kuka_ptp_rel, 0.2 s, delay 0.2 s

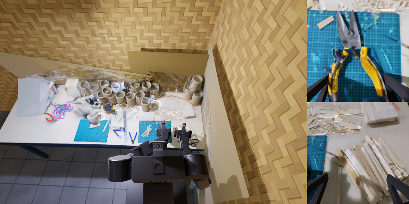R joints 2 17 18 -100 -13 -25 48, 408 -235 73, 71 -8 -70, -10 -100 1, 100. L joints 26 8 -62 65 29 59 -50, 431 -71 16, 49 1 -87, 2 -100 0, 85. Camera -193 19 1435, 56 0 -83, -1 -100 -1

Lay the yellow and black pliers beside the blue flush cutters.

L: PTP_REL {A1 0.31, A2 -2.22, A3 -0.87, A4 4.01, A5 -1.28, A6 0.79, A7 -1.82}
L: GRIP(45.4)
